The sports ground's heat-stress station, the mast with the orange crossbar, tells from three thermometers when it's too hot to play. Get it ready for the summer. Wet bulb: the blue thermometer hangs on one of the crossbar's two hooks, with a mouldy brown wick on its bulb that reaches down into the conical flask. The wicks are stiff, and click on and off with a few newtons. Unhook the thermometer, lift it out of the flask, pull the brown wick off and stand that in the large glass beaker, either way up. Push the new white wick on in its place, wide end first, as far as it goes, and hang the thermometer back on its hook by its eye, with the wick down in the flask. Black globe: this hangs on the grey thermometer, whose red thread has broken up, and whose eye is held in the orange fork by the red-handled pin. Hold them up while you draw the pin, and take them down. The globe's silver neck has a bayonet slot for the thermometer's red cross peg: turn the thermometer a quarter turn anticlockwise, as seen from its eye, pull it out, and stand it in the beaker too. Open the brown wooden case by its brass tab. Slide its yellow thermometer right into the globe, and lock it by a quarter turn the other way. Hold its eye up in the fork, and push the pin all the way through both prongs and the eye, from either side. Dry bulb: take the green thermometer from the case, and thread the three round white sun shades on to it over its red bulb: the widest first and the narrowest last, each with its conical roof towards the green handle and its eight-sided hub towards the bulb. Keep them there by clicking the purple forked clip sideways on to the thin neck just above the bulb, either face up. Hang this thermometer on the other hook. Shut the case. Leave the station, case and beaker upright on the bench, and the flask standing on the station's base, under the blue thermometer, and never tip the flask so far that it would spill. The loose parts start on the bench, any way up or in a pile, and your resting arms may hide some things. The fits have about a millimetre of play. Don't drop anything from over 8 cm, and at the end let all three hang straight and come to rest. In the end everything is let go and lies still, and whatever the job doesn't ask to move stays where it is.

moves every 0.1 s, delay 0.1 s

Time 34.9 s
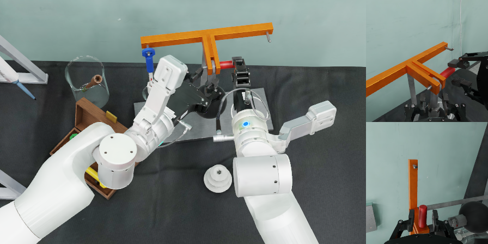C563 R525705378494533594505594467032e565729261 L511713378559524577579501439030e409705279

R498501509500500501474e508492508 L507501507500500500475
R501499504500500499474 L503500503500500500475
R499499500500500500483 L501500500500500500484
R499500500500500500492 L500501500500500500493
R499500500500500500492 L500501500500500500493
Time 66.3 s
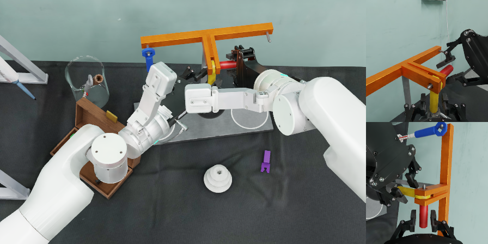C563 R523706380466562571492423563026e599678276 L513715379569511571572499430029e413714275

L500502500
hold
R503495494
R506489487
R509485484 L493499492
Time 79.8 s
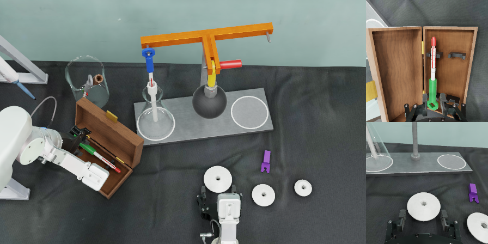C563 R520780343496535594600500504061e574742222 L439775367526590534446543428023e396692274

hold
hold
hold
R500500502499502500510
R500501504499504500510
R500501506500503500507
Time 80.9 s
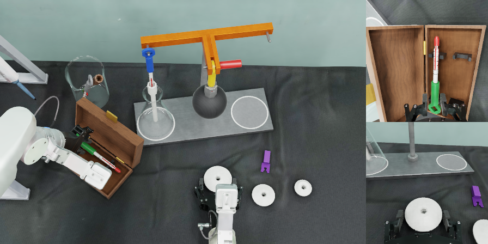C563 R520783350499536593600500501069e570743226 L440778369526590536446544428023e398693275

R500501504500500500484 L503510502500500500483
R500500502500500500484 L502504500501500500483
R500499501500500500489 L500502500500500501489
R500500500500500500489 L500501499500501501492
R500500500500500500489 L500501500500500500492
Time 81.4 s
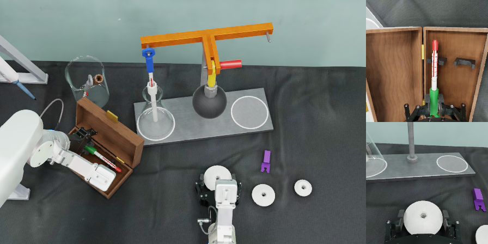C563 R520783352499535594600500501066e569743228 L442781370526590536446544429014e400695276

L500501499500500500492
R500494500 L500492499
R500489500 L500484499
R501486500 L499476500
R502487499 L498473500
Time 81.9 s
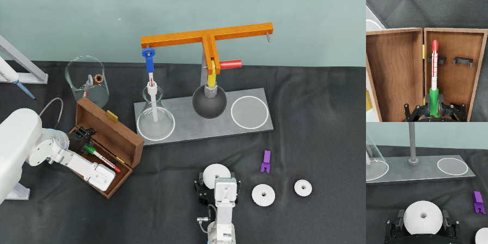C563 R520779352499535594600500501066e569743228 L442777369526590535446544428014e399694275

R502492499 L498482500
R502498499 L500492501
R502501499 L501498500
R502501499
R502501499
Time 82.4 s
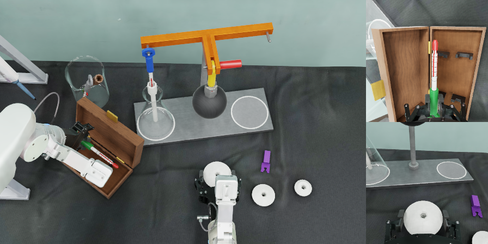C563 R520777352499535594600501501066e570743228 L441773369526590536446544429014e397691274

R502501499
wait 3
R499486499504500494490 L510492495497496494490
R497472499509499487490 L519484488494493487490
R491457498515497480490 L531475481491489481490
R491448498518497476490 L537471476487486477490
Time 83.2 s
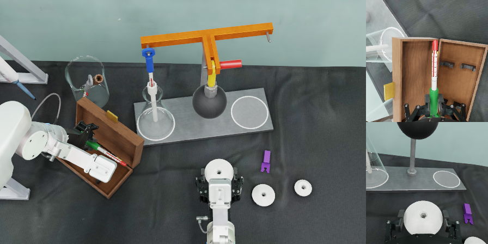C563 R520767351504523597599483500066e571742229 L449767365538587532462546420014e395691273

R489440497521498472490 L546464471483486473490
R489434497524498469490 L548461469480486470490
R488435497524498467490 L550460468477488470490
R491438497524499466490 L549461468475489471490
R491442498524499466490 L550460468474492471490
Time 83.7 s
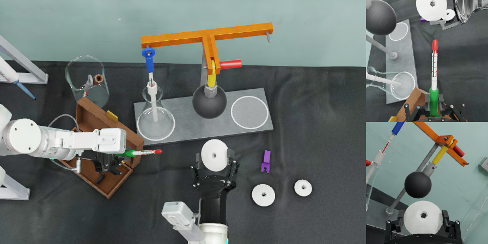C563 R516739349504484599579439487066e577739236 L472748351571569518501525403014e392693268

R492445499524499466490 L550461467473495471490
R493450499524499466490 L538472475479498479490
R494454499524500466490 L527483482486500486490
R494461500524500466490 L520487487490500489490
R494464500525500466490 L519488488491501490490
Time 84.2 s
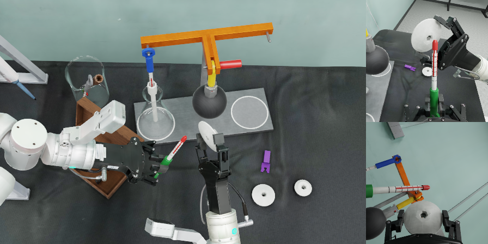C563 R512713347482447583534418455066e587730249 L491733339592540503510486401014e393698268

R494471500525500466490 L511493493494501494490
R494476500525500466490 L504499498
R494483499525500466490
R494486499526500466490e516470515
R494491500523501472490e512475512
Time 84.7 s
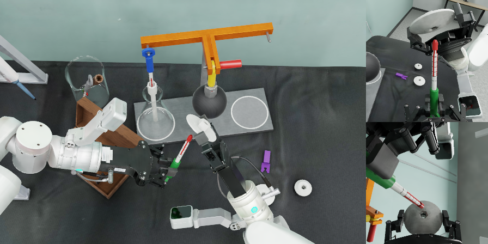C563 R507701345444437554490441420066e598715259 L495730337594533500508479403014e394700268

R496495502518501477490
R495499500513500483490
R498499501510500488490
R497503500505500494490
R498506500
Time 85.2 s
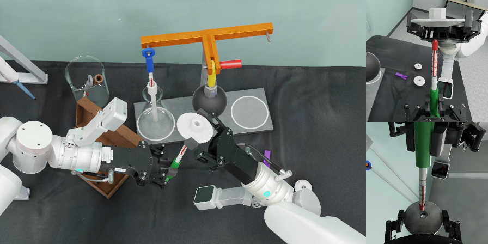C563 R505700344426445538476469408066e601706263 L495730337594533500508479403014e395700268

R498505500
R498503499
R498501499
R498501499
hold
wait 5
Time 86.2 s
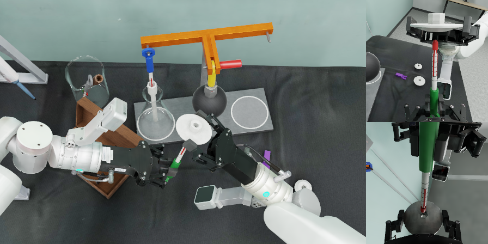C563 R504701344425445538475470408066e601706264 L495730337594533500508479403014e395700268

R501503500499500501490
R501505500498500502490
R500505500
R500503500
R499506499
R497509498
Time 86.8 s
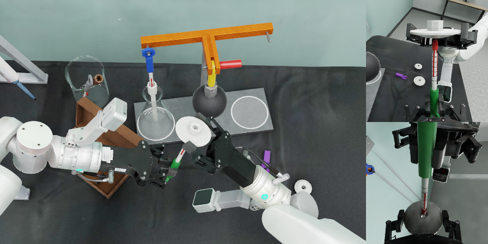C563 R504704344426445539476468408066e600708263 L495730337594533500508479403014e395700268

R495514496
R494517495
R492524494
R490528493
R489532493
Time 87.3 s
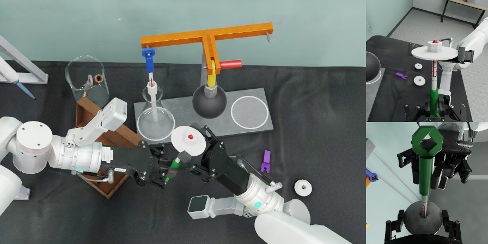C563 R501713341426445539475469408066e596712263 L495730337594533500508479403014e395700268

R489532492
R492523495
R495515497
R498506499500500500514
R500502500500500500505
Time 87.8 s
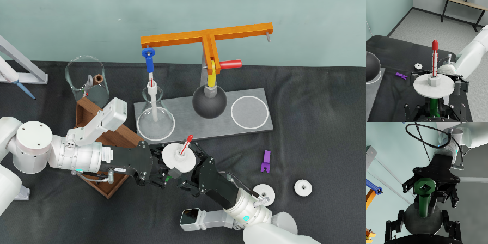C563 R497723339426445539476468408066e591717263 L495730337594533500508479403014e395700268

hold
hold
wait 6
R507505496
R515511492
R523517490496500501500
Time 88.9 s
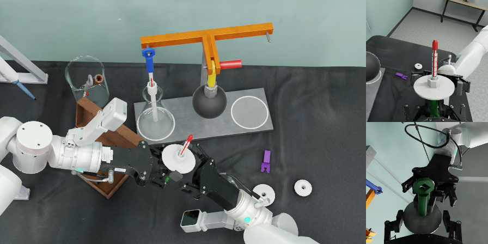C563 R500724337426445538476469408069e592718261 L495730337594533500508479403014e395700268

R528519489492500503500
R525515491486499505500
R521511495481498507500
R525510495473497512500
R532513494466498515500
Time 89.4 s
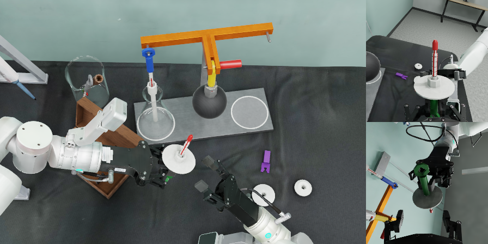C563 R512730335431449552484441421069e601717252 L495730337594533500508479403014e395700268

R536516492463500516500
R537515492463501518500
R537516494465503521500
R536518495467504522500
R532522496469505525500
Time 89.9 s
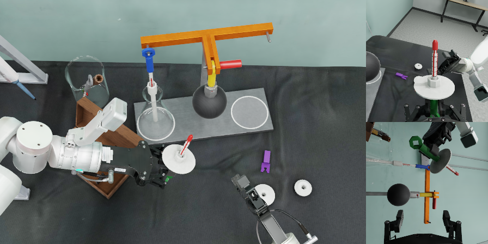C563 R530739334448472580512404474069e613712239 L495730337594533500508479403014e395700268

R530523497471507528500e507500475
R525528498473506530500e502505479
R522532499474505531500
R517536500473503530500
R514537500473501529500
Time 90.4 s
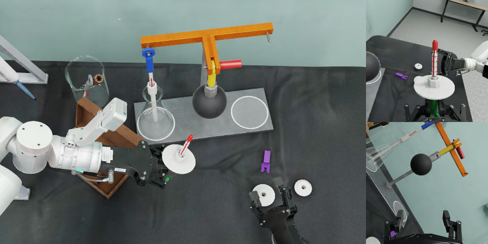C563 R543751334465492593557419514069e616712230 L495730337594533500508479403014e395700268

R512538500473500529500
R511539500472500528500
R509537500473499525500
R508534500475498522500
R507525501482498516500
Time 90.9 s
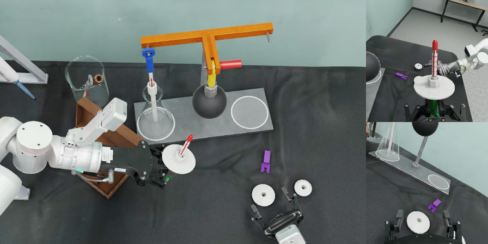C563 R548774334460525588586478545069e617711228 L495730337594533500508479403014e395700268

R506515502488499510500
R503513501490499509500
R503513501490499509500
R502508501494499505500
R500502501
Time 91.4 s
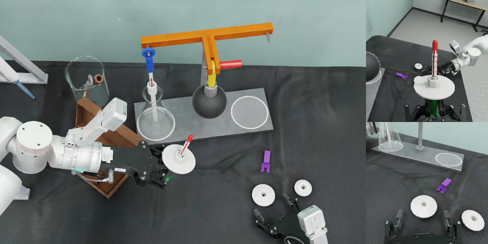C563 R550780335455534582588500548069e617710229 L495730337594533500508479403014e395700268

hold
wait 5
R496503509500501500500
R491506517499502500500
R490504517
R493502514
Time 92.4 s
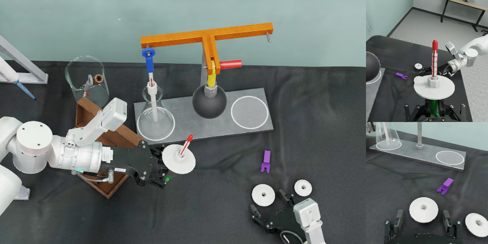C563 R547782338455535582588501548069e615712231 L495730337594533500508479403014e395700268

R497502509
R498501506
R499500502500501500471
R500500501500501500471
R500500500500500500480
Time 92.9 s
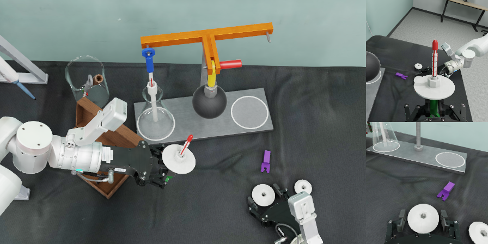C563 R546783342456535583588501547053e614714233 L495730337594533500508479403014e395700268

R500501500500500500489
R500500500500500500489
R500500500500500500489
R500485500502500497490
R499469500504500495490
R496462501509500490490
R494465502512500486490
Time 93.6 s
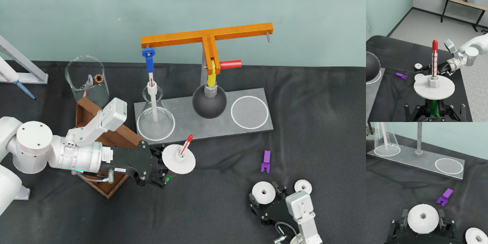C563 R545776342458534584588493546053e615712233 L495730337594533500508479403014e395700268

R488460501518500478490
R485452502524499472490
R479445502526498471490
R478444504527499471490
R475442505528498471490
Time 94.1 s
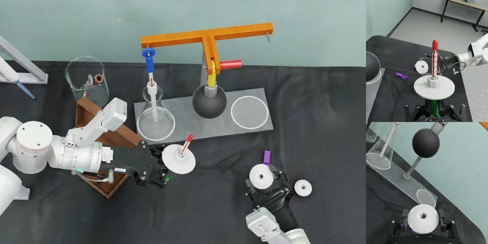C563 R539750343470512595569434530053e616710236 L495730337594533500508479403014e395700268

R475442505527498471490
R476443506527498471490
R475443506528498471490
R475447505529499471490e493498520
R474450505528500471490e492496521
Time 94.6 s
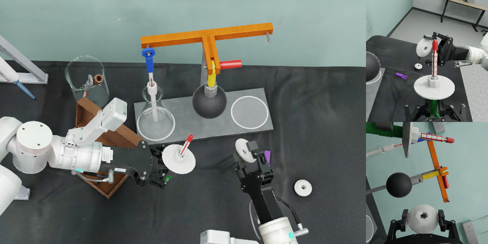C563 R528725345466483593527404492053e613709244 L495730337594533500508479403014e395700268

R475457504527501471490
R474460504528501471490
R474468502528502470490
R475473501528503470490
R476480499526504470490
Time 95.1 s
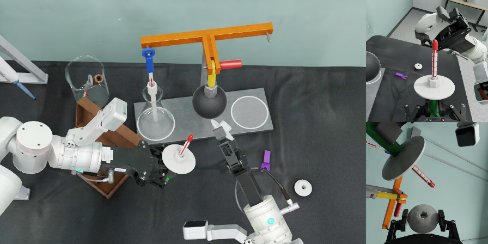C563 R514704346451458576472424441053e609703256 L495730337594533500508479403014e395700268

R476485499525505471490
R481491498519503477490
R486494499514502483490e498492507
R492498499508502490490e499503499
R496503500503502495490
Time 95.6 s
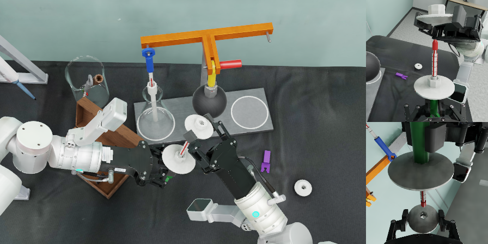C563 R506700345439456566447461425053e607696264 L495730337594533500508479403014e395700268

R496506499
R497506499
R498504499e499508496
R499503499e500508495
R501502500
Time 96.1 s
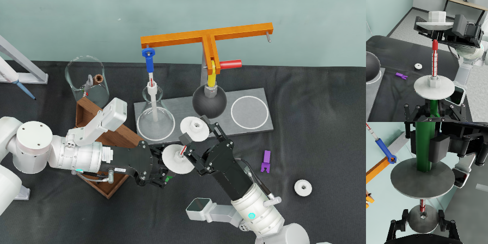C563 R504701344439456566446463425053e606698263 L495730337594533500508479403014e395700268

R502501501
hold
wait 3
R499503500
R498505500499499500490
R496509498
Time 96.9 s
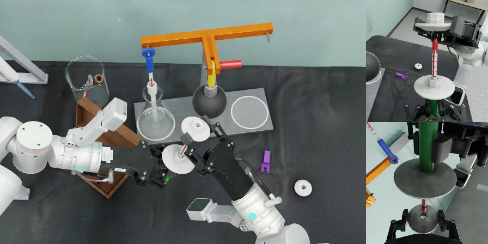C563 R505702344439457566446462425053e606699263 L495730337594533500508479403014e395700268

R495511497
R494514495e495517495
R493516495e494519493
R493522495
R491526494
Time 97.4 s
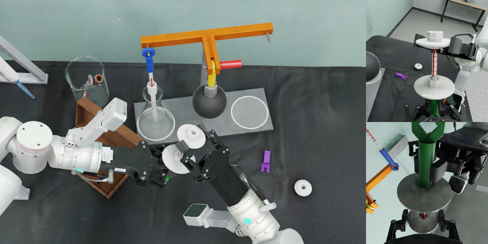C563 R503708343438457566446462425053e604704261 L495730337594533500508479403014e395700268

R491525494
R491524494e490521493
R494516495e493519490
R496510497
R498504499500500500515
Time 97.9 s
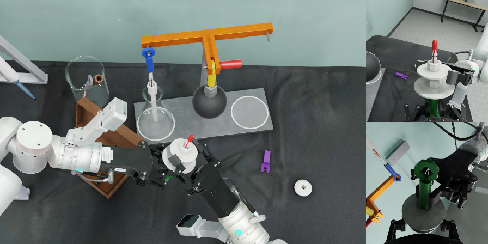C563 R499718341438457566446462425053e600712259 L495730337594533500508479403014e395700268

R499502499500500500515
R499500499500500500512
hold
hold
hold
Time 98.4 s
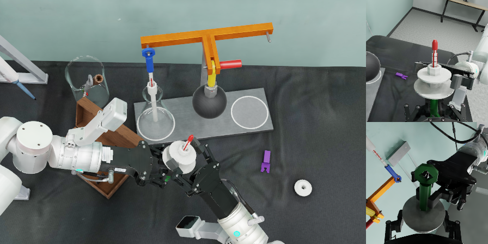C563 R499718340438457566446462425066e601713258 L495730337594533500508479403014e395700268

hold
R506504493
R512508487
R519513483498500503500e511510477
R522514482496499507500e510513472
R522512489491499513500
R520508495489498517500
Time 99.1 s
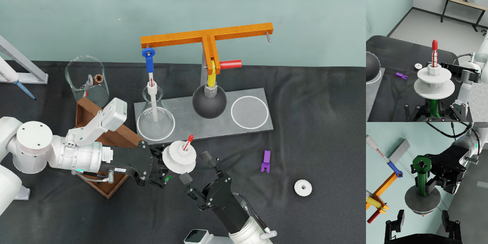C563 R506722334441455567450455426066e604716251 L495730337594533500508479403014e395700268

R523506498485497525500
R530509499480497531500
R533513500477498533488e499519465
R534516501477499534488e499516465
R535521503477500534491
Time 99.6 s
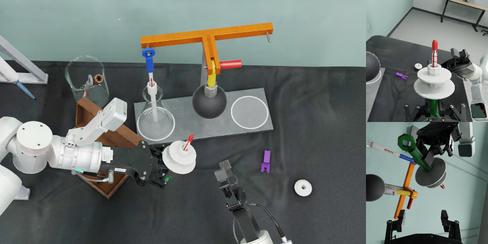C563 R522726335464456582492414450056e604723238 L495730337594533500508479403014e395700268

R534524504477501533500
R536527505477503533500
R536530505477505534500
R536534505478506534500
R535536504479506534500
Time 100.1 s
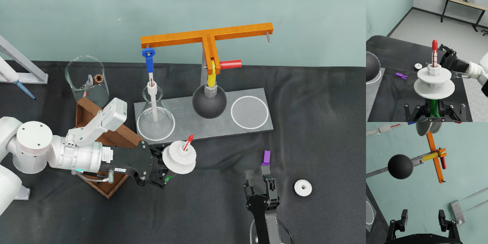C563 R540741339489481598546412488055e603727226 L495730337594533500508479403014e395700268

R535540503480507534500
R535542501481508535500
R534544499482509536500
R534545498483509536500
R533544496485508534500
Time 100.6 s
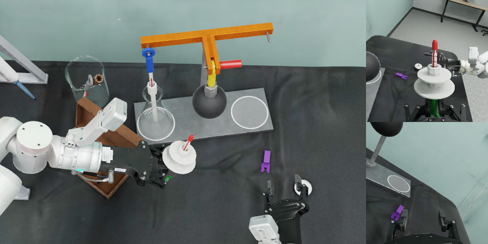C563 R557763340504515599590457503055e603728217 L495730337594533500508479403014e395700268

R533542495486508532500
R525532496490506523500
R519520497495505514500e497501491
R513516497496503512500
R512517497495503512500
